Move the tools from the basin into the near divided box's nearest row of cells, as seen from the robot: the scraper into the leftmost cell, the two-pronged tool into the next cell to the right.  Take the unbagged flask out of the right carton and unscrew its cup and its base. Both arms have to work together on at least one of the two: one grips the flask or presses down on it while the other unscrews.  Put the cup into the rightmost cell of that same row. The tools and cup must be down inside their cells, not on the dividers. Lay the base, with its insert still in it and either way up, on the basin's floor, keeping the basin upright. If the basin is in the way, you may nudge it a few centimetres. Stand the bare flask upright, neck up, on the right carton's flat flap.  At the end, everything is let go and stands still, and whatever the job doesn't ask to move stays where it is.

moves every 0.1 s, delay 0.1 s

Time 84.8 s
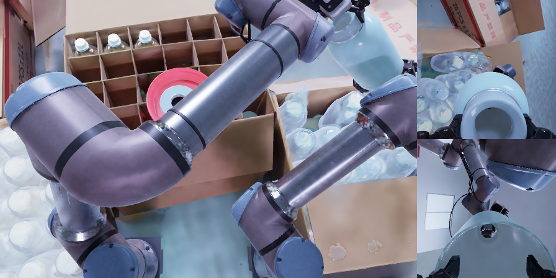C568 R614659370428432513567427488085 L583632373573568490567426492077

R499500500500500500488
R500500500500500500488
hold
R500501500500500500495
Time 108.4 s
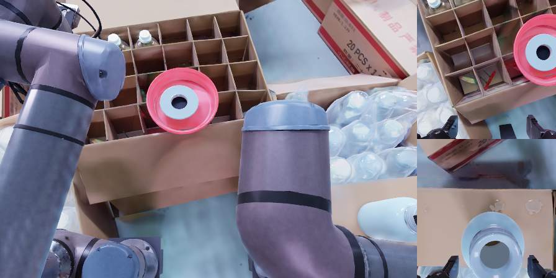C568 R645686271499600507401500488087 L430645338496600500599504487088

R500454496
R500469497
R500481498
R500490499
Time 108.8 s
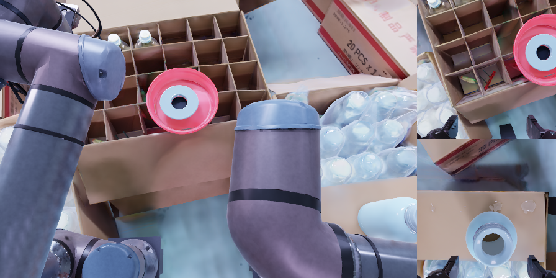C568 R645675271499600507401500488087 L430645338496600500599504487088

R500495499
hold
hold
hold
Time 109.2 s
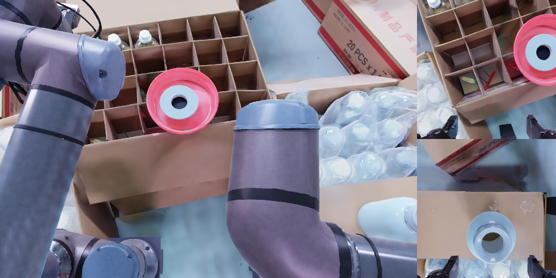C568 R645672270499600507401500488087 L430645338496600500599504487088

R500502500
R500502500
R500502500
R500502500
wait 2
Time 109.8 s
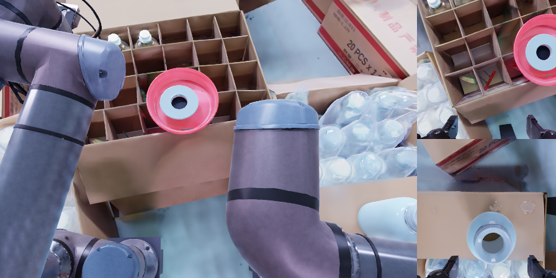C568 R645672270499600507401500488087 L430645338496600500599504487088

hold
hold
hold
hold
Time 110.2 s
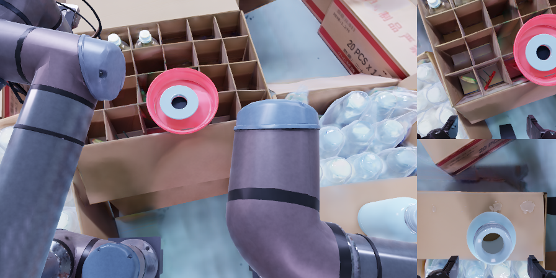C568 R645673270499600507401500488087 L430645338496600500599504487088

hold
hold
hold
hold
